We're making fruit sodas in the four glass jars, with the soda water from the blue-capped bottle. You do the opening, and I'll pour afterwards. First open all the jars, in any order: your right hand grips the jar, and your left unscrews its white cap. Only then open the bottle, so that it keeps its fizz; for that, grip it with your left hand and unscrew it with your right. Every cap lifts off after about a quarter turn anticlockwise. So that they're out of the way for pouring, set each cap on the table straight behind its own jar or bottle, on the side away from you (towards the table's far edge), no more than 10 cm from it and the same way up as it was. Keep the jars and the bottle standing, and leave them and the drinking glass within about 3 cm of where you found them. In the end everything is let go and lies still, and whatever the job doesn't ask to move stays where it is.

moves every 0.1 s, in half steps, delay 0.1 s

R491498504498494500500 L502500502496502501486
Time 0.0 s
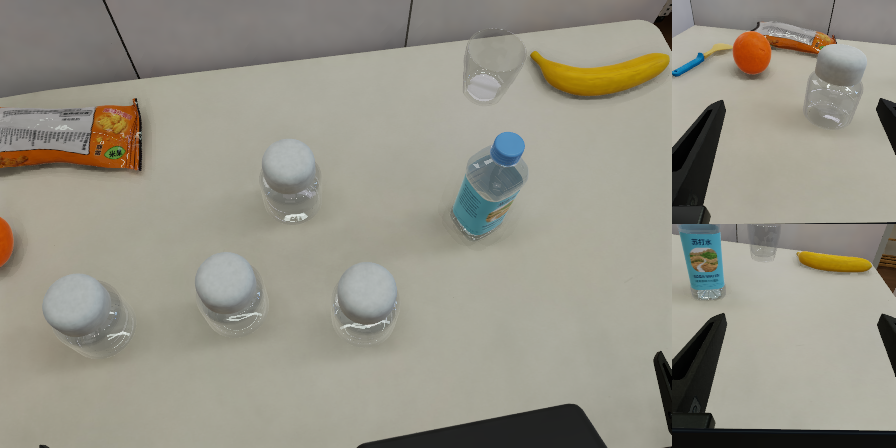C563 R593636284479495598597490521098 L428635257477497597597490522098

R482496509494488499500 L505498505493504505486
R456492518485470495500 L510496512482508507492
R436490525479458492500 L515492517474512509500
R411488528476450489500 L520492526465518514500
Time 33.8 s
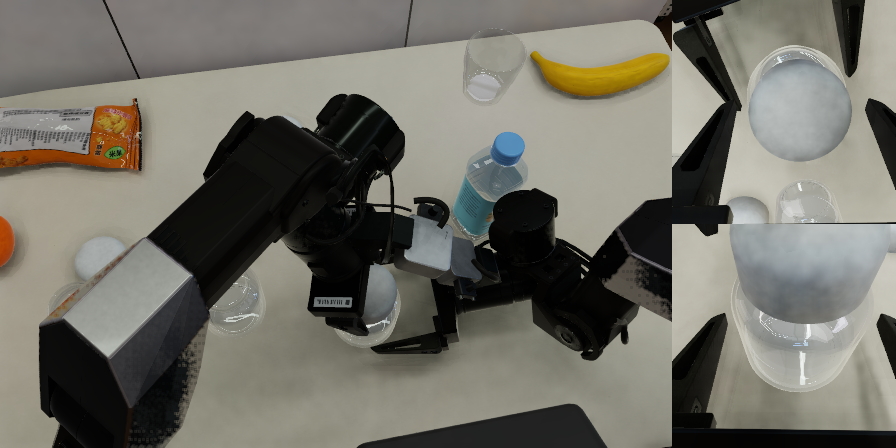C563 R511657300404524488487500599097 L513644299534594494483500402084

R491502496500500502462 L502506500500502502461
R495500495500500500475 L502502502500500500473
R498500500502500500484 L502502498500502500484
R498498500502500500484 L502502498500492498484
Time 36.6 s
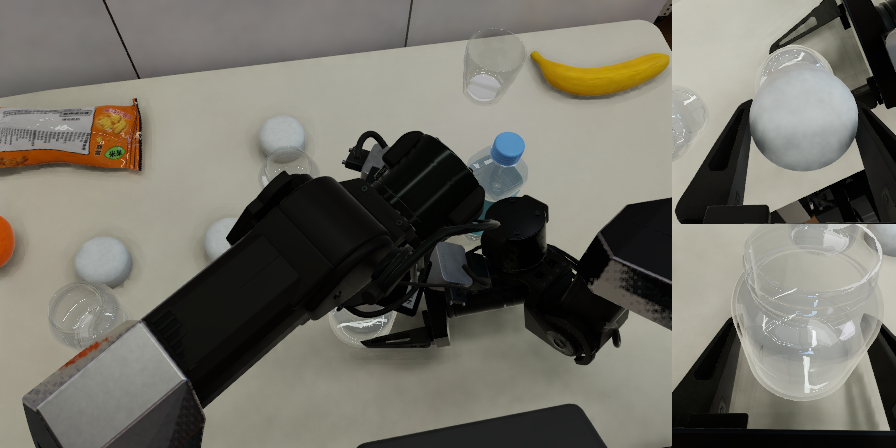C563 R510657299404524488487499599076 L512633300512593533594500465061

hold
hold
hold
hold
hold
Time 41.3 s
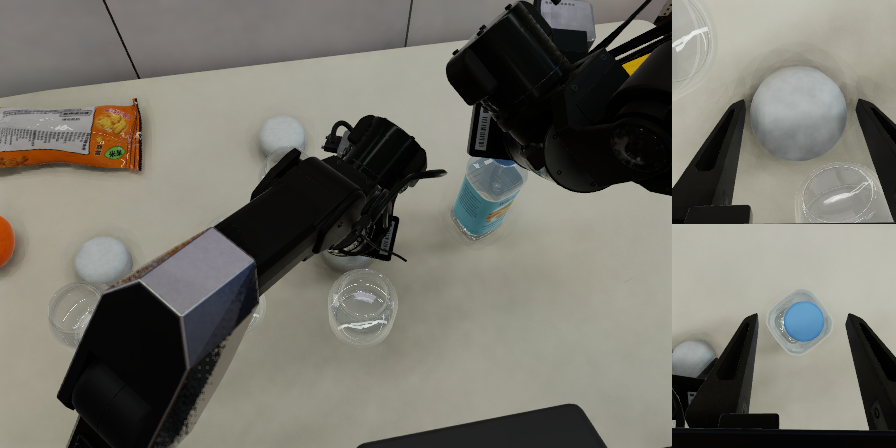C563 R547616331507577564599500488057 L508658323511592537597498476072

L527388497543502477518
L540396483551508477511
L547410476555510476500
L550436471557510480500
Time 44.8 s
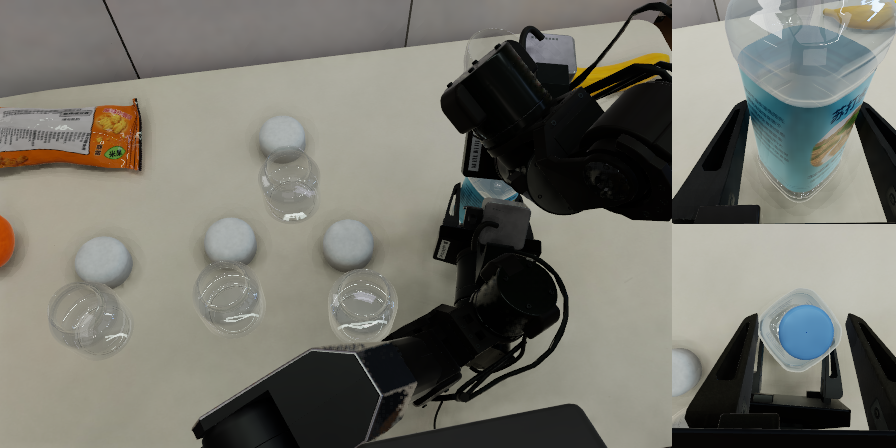C563 R548626333508577564599500488044 L548648332518514597598500482066

R502500502500500500471
R500500500500500500485 L502500502
R498500500500490500485
R498500500500478500485
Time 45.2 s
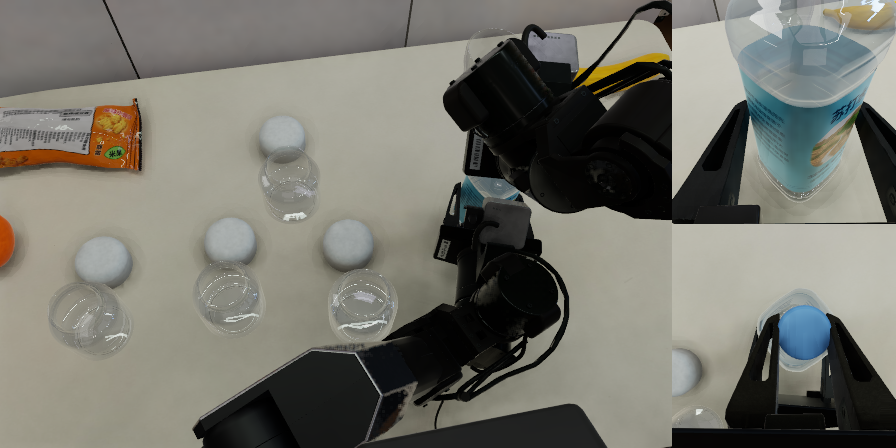C563 R548626333507576564599500489030 L548648333518514597598499482066

R498500498500462500490
R498500498500452500490
R499500496500446502490
R499500496500444502490
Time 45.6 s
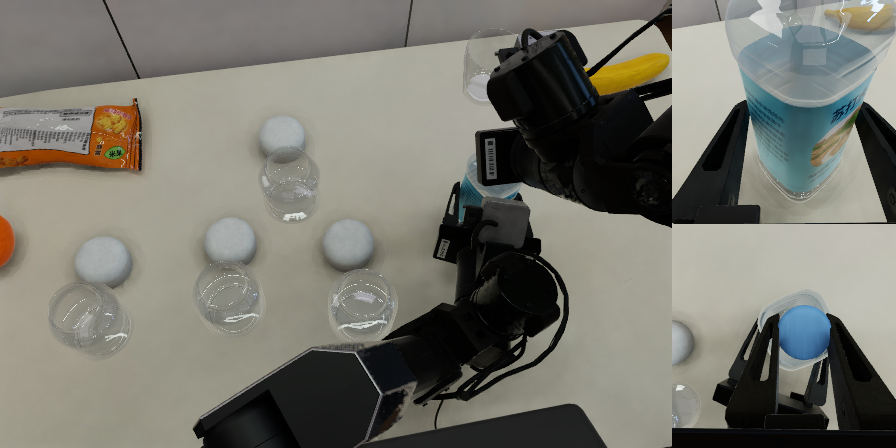C563 R547626333486577563597499523030 L548648333517514598598499482066

R501498496500444502490
R500498498500444502490
R500498498500444502490
R501498496500446502490
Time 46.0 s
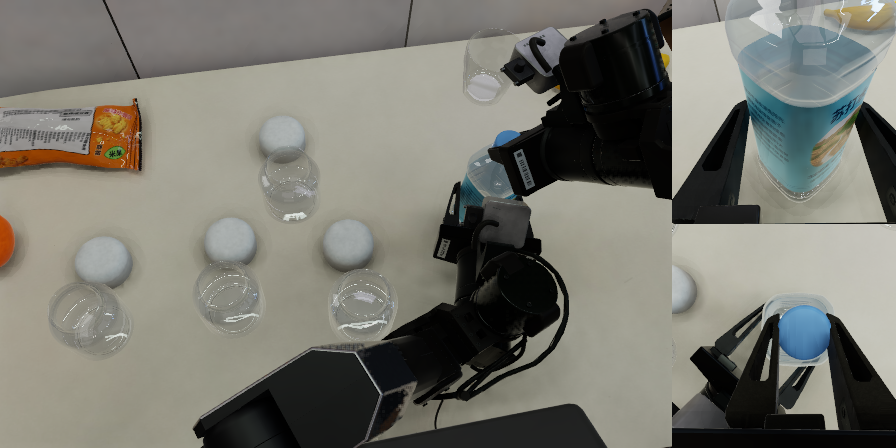C563 R547626333464577553583499556030 L548648333518514597598500482066

R500498498500446502490
R498500498498444502490
R498500500498444502490
R498500500498444502490
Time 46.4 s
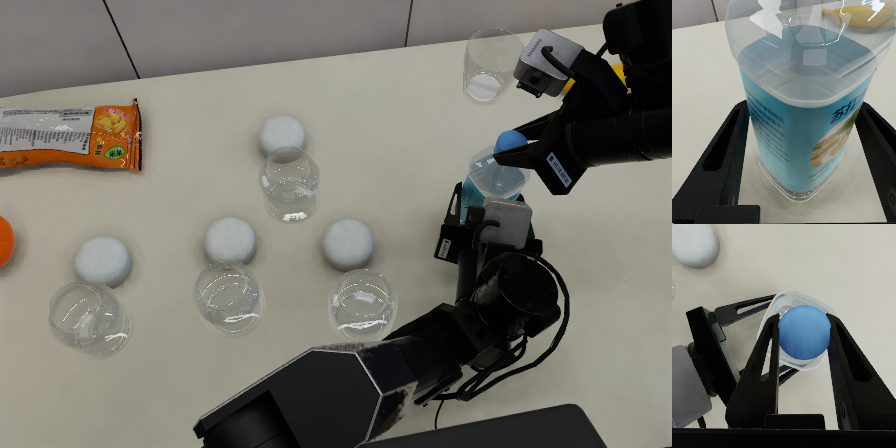C563 R547625332444576533548498587030 L549648333518514597598500481066

R498500498496446501490
R498504498494450499490
R500504500494462499490
R498502500494472499490
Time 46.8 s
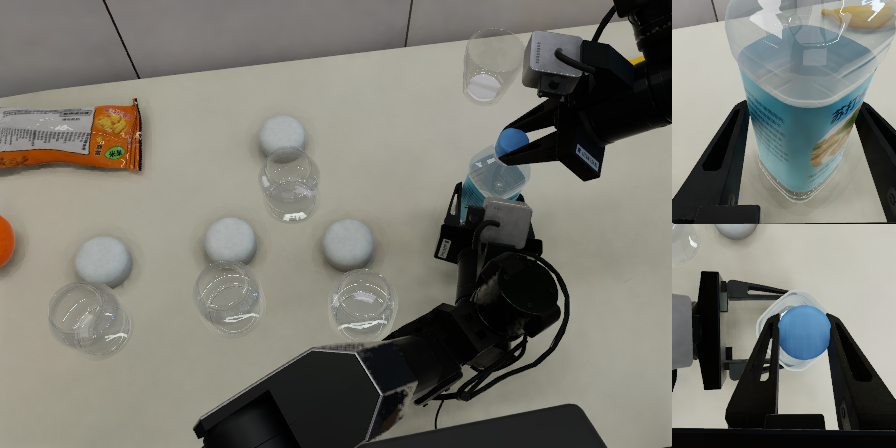C563 R547625332436576513517497598030 L549648333518514597598500481066

R498486500496486499490
R496472499
R496470499
R496472499
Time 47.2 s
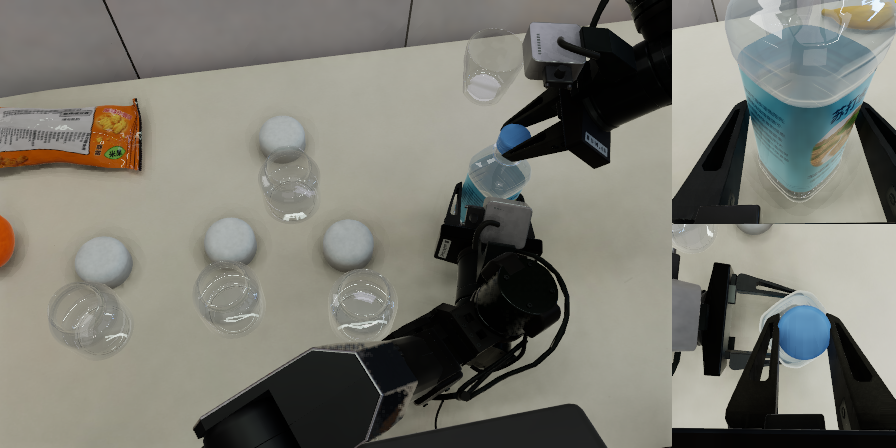C563 R547622332436577506509499600030 L549648333518514597598500481066

R498488502
R497498504
hold
hold
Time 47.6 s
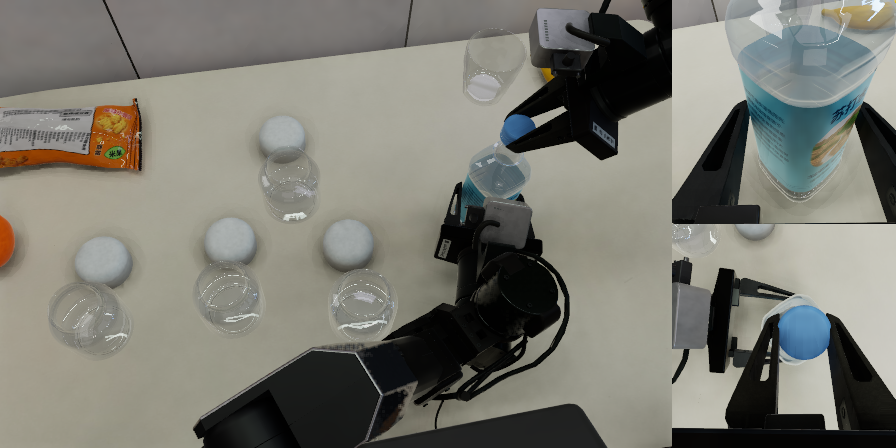C563 R547619332436577506508499600030 L549648333518514597598500481066

hold
hold
hold
hold
hold
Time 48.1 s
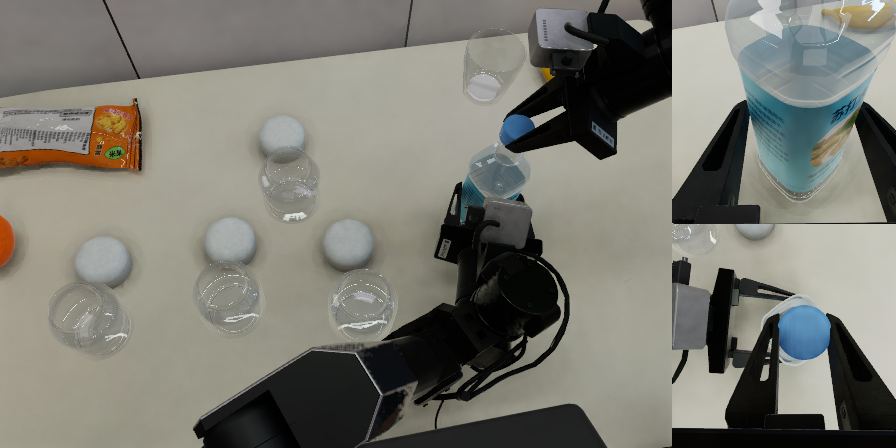C563 R547619332436577506508499600030 L549648333518514597598500481066

hold
R499498506502500502490 L498500502500500500525
R498496512503500505490 L498500502500500500525
R499494530507504507490 L496490489498504502520
R500490547508506510490 L496478475496510501500
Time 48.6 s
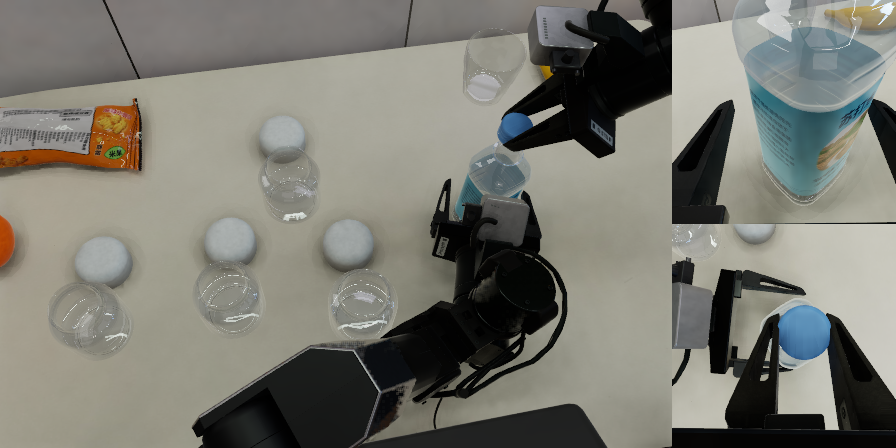C563 R546618334434575507508498600030 L548649333518514597598500482089

R500496557508506510490 L485450450491520502500
R501504559508504510490 L472428432489526504500
R504524554505500507490 L448410429487526502500
R507536548501498504490 L431404432487524502500
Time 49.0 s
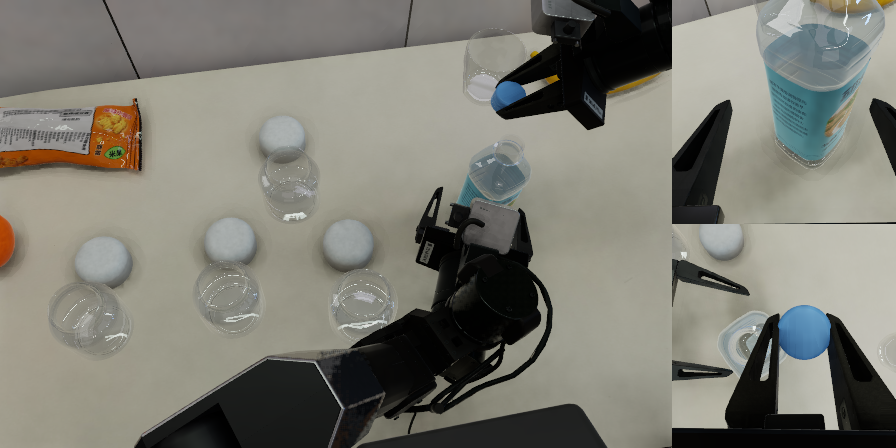C563 R545618342430570512510493599030 L543643325530523593595503469089

R509560540498496502490 L408414438490518500500
R509574538496494499490 L388422445492512501500
R511586526492492497490 L377436449492506501500
R512590525492490497490 L373444450
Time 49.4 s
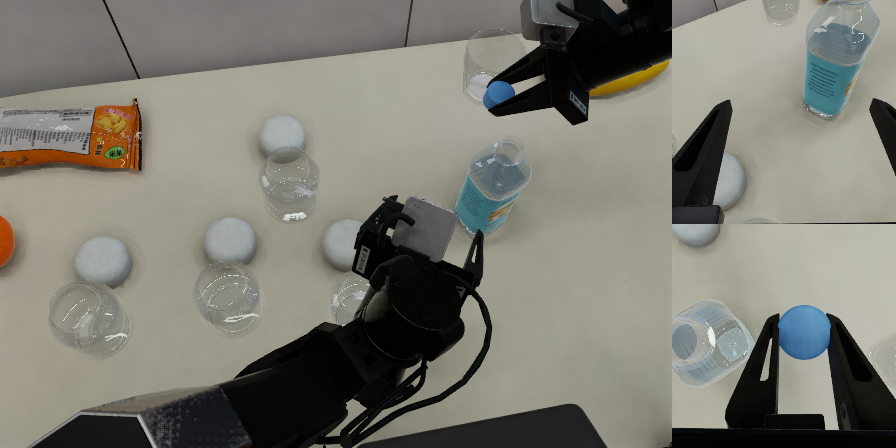C563 R547631351429570508504494600030 L523629313540532586590501457089

R509592518493490495490 L368454453498498498500
R505592517493492495490 L368462457
R498590510493492493490 L365466459500494498500
R493588505493492493490 L363470461503490496500
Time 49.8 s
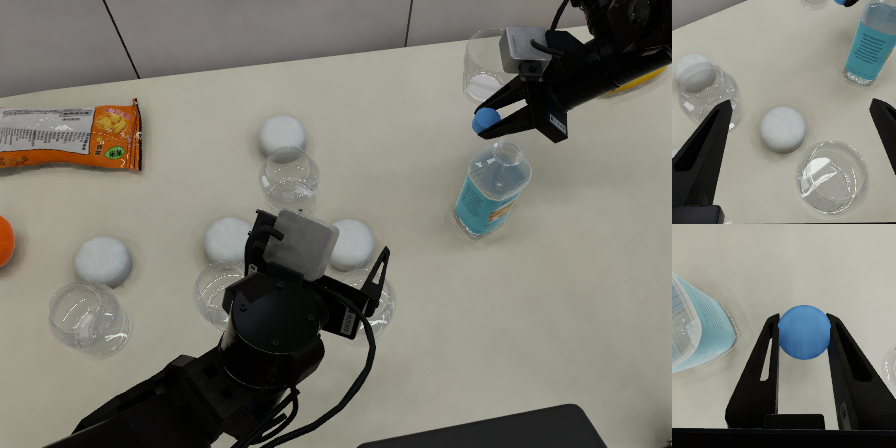C563 R547646353430571501498497600030 L502624306539534586591500459089

R487576502496492491490 L365476459505488497508
R482564499498492491490 L363480459505488497508
R478546496499492494490 L364482455507486495505
R482536497499494494490 L362482456509480496500
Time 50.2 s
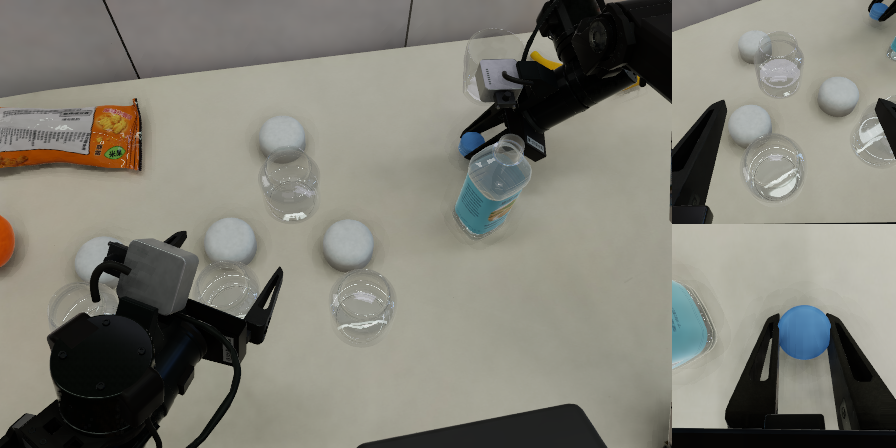C563 R545659354433574496493499600030 L476621299533533588594500465097

R488524498 L372486456511478498500
R490518498 L380486456511476498500
R494510499500500498515 L415490466509482498500
R498508500500500498515 L443492477506486499500
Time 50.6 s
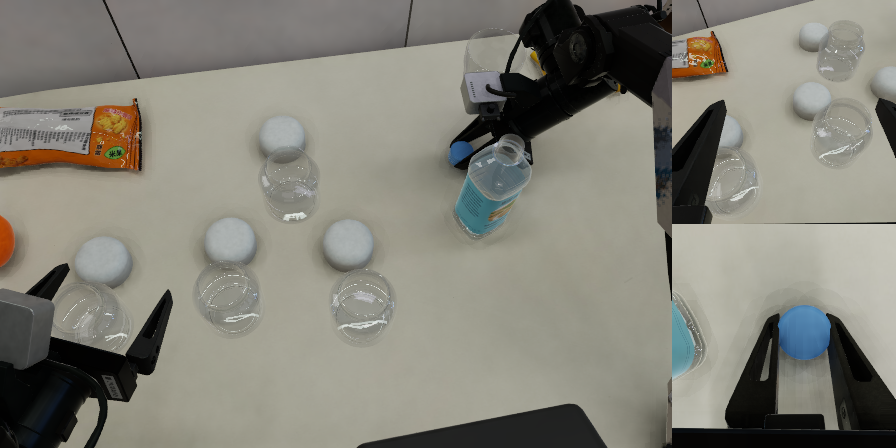C563 R543663354435576495491499600031 L453619292522527594597500478097

R498504500500500498512 L476500487502494500500
L493502495
L501502496
L502504498
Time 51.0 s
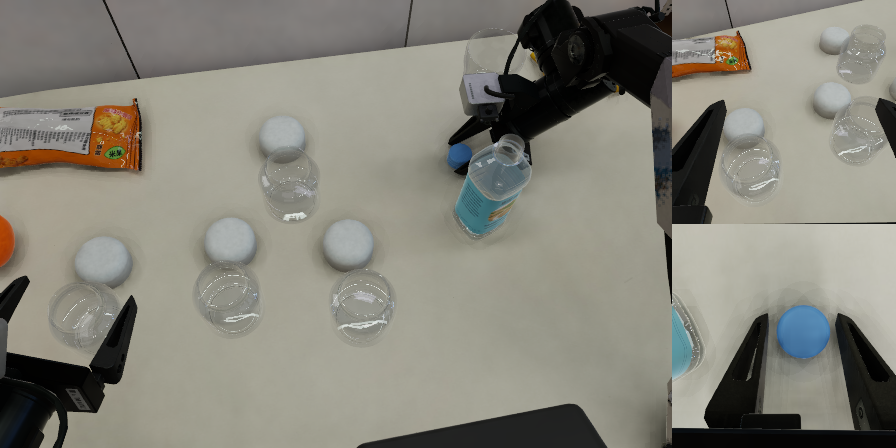C563 R543664354435576495491499600044 L448618290517526595598500482097

L502502498
L502502498
L502502498
L502502498
L504502499
L504502499
L504502499
L502502498
L502502498
R510490502502502500500
R518480503502504498500 L502502498
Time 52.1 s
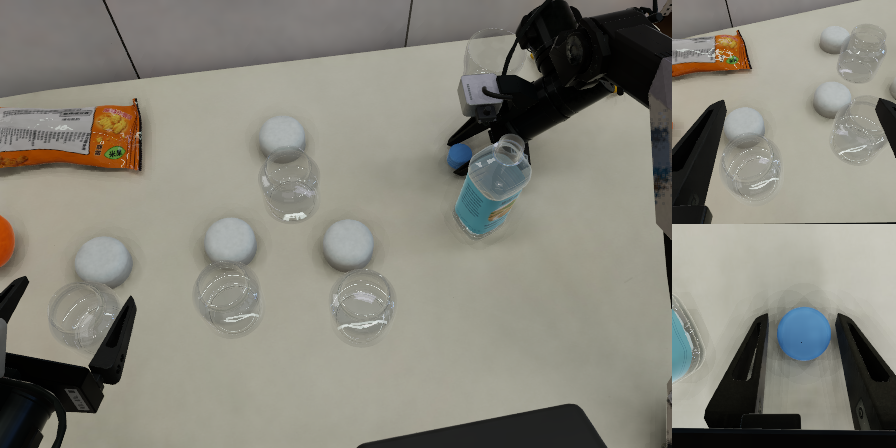C563 R543664354435576495491499600044 L448618290517526595598499482097

R544458504504512499500 L502502498
R566438506506520499500
R597430512504528499540
R613434517500532500540
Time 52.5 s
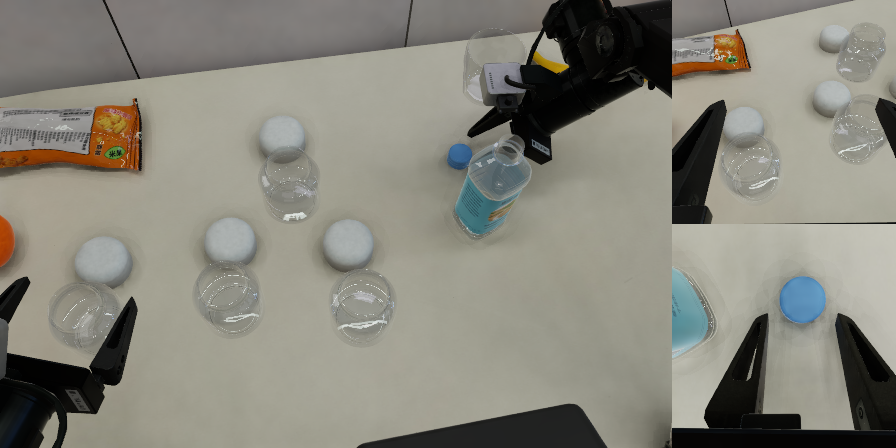C563 R551657355436577501499498600051 L448618290518526595598500482097

R615448517498536502539
R609456516499534504520
R578468508500524502508
R552478505500516502500
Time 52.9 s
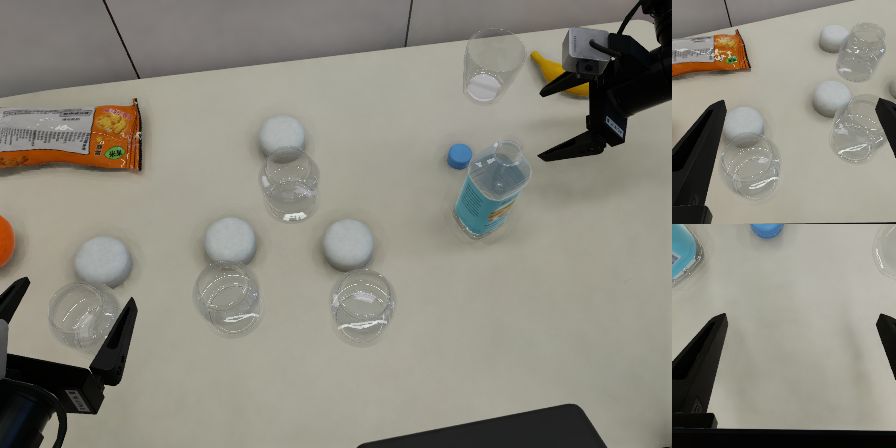C563 R572648357438577514522500598097 L448618290518526595598500482097

R524488502502508502500
R510492500
R506492501
R506494501
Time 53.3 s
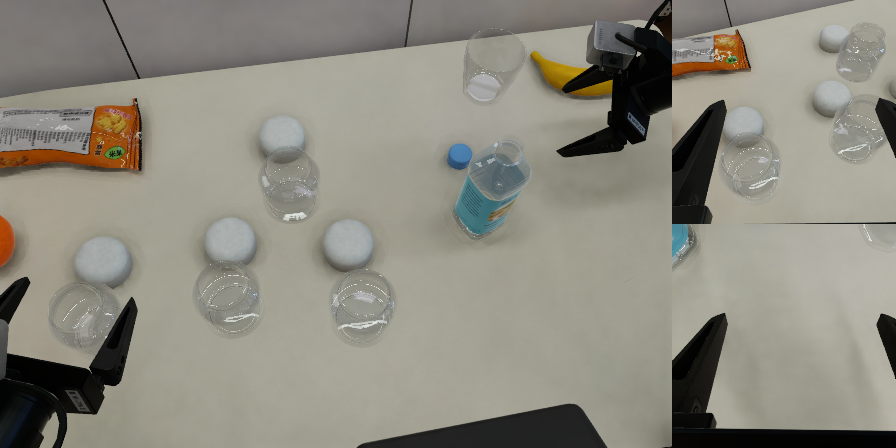C563 R574647357438577516524500597097 L448618290518526595598500482097

R506494501
R506496501
R504496501
R504496501
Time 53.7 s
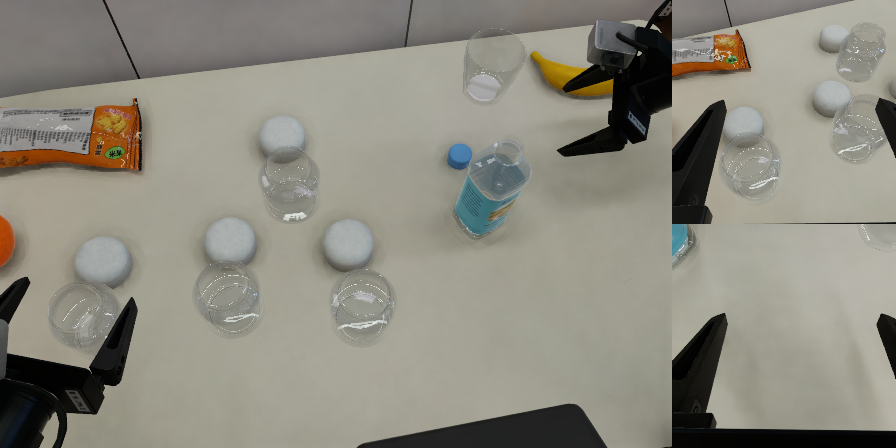C563 R575647358438577516524500597097 L448618290518526595598500482097

R504494501
R504494501
R504496501
R504496501
